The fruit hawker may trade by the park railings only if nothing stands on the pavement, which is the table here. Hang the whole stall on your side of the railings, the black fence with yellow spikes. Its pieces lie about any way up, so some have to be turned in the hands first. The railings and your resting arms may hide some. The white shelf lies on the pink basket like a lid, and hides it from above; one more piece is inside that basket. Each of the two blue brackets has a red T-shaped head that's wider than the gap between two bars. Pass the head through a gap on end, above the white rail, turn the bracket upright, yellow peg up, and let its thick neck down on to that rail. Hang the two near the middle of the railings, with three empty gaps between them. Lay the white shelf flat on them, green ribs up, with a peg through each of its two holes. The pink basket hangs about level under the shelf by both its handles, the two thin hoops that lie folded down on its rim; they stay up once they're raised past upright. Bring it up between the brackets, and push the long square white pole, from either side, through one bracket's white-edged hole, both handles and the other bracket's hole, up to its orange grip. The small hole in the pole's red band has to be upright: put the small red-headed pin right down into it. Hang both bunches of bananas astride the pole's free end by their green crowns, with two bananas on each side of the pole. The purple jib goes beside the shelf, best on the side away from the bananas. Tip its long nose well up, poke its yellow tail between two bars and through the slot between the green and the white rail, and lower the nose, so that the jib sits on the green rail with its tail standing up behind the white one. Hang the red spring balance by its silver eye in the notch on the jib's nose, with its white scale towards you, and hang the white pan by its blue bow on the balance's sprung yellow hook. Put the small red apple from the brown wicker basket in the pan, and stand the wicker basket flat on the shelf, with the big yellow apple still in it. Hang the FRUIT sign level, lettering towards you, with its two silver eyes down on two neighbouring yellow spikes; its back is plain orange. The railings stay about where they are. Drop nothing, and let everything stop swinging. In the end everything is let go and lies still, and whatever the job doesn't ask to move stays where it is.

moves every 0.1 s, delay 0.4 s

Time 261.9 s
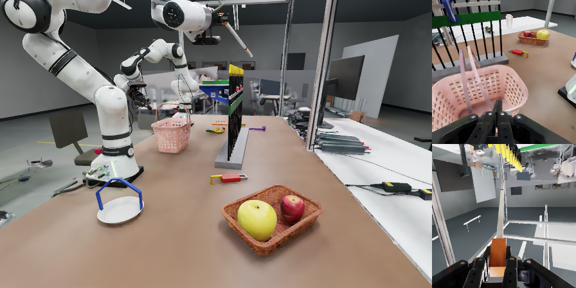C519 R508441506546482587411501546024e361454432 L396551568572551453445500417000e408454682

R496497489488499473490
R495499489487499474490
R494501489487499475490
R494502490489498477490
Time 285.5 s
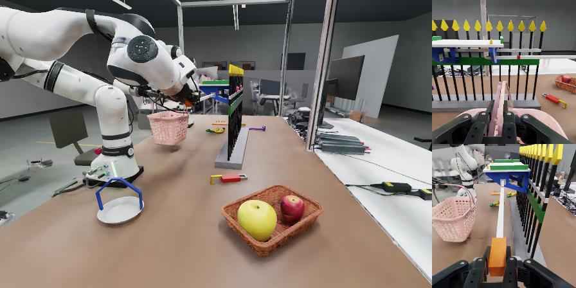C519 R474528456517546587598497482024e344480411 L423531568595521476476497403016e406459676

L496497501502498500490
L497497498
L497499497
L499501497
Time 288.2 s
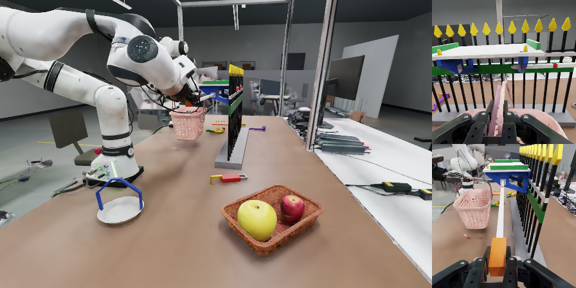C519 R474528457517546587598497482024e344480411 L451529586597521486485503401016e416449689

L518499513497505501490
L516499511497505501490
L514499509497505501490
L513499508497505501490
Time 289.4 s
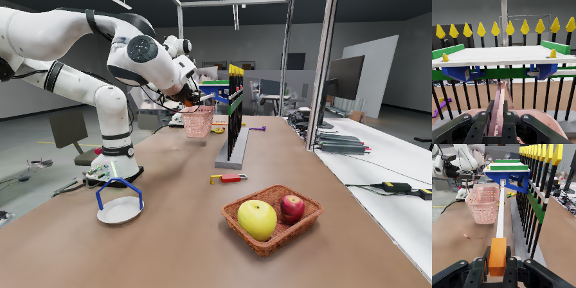C519 R474528457517546587598497482024e343480411 L465528595597521486485503401016e421445699

L503500503498504501490
L503499504
L501499502
hold
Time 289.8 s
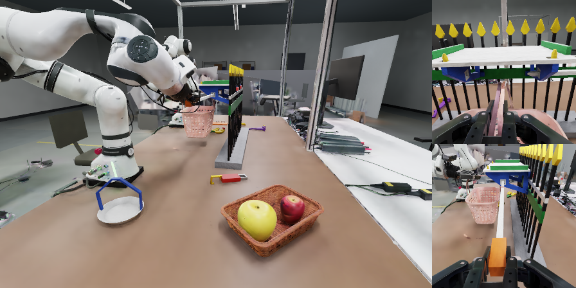C519 R474528457517546587598497482024e343480411 L465528594596521484483502402016e421445700

hold
L500501498
L500501498
L500501498
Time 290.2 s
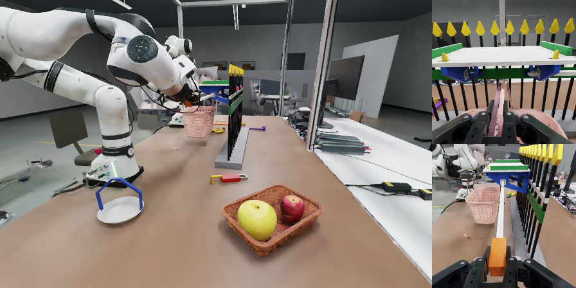C519 R474528457517546587598497482024e343480411 L466528596596521481480500402016e422444703

L500501498
L500501498
L500501498
L500501498
L510495496
L519489493500499499490
L530490491
L535492490
L537495490
L535497491
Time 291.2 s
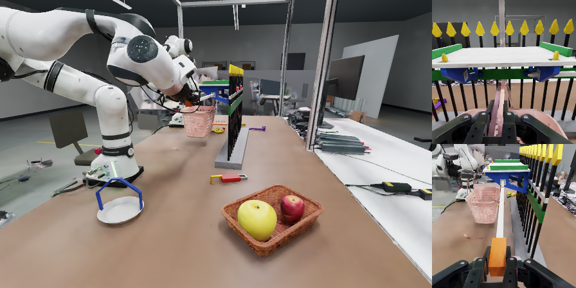C519 R474528457517546587598497482024e343480411 L467527595596521481480500402016e422444703

L524497492
L520497492
L516497491
L511497492
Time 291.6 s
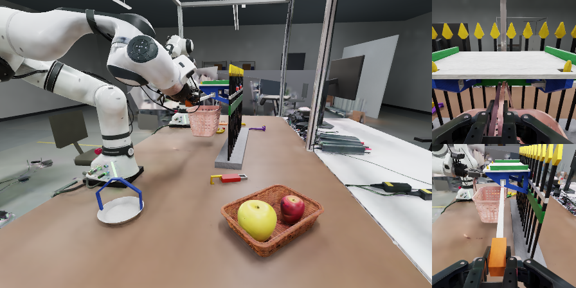C519 R474528457517546587598497482024e343480411 L479526593596520482481499402016e424444703

L512498492
L512499492
L512499492
L509499493
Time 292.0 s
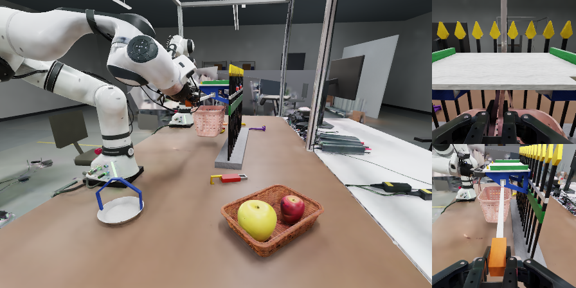C519 R474528457517546587598497482024e343480411 L484526593596520481481498402016e426444703

L508499493
L508498492
L509498492
L510498492
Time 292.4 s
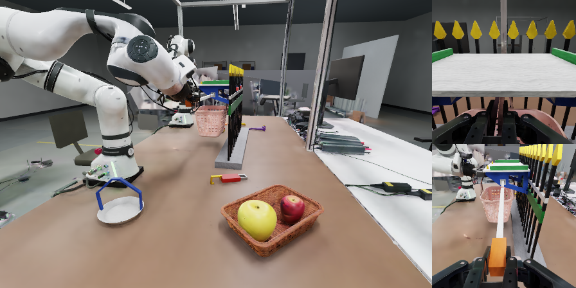C519 R474528456517546587598497482024e343480411 L488526592596520481481498402016e426444703

L508499492
L505499493
L502499493
L501498493
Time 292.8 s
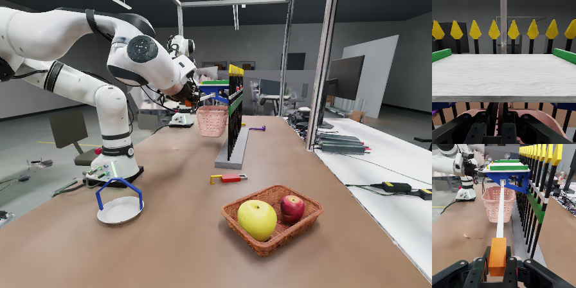C519 R474528456517546587598497482024e343480411 L491526592596520481481498402016e427444702

L500498494
L500498494
L500499495
L501500497
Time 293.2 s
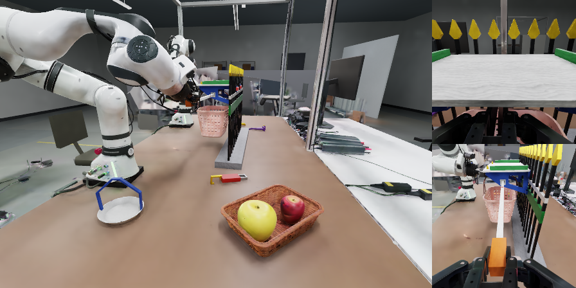C519 R474528456517546587598497482024e343480411 L492526591596520481481499402016e427444702

L501500498
L501501500
hold
hold
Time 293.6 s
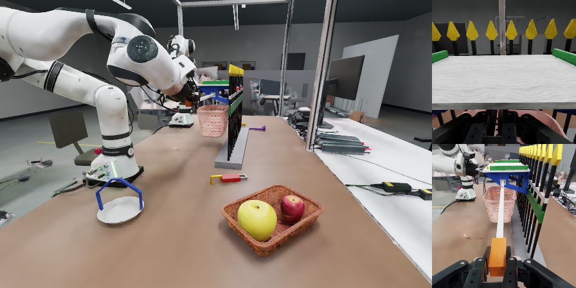C519 R474528456517546587598497482024e343480411 L492525590596520481481500402016e427444701

hold
hold
R503500513
R505500525
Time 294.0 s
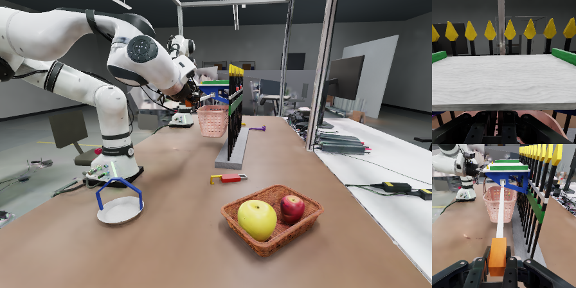C519 R474528457517546587598497482024e344480411 L492525590596520481481500402016e427444701

R507500536
R508500542
R509499544
R509499544
R509498544
R509498543
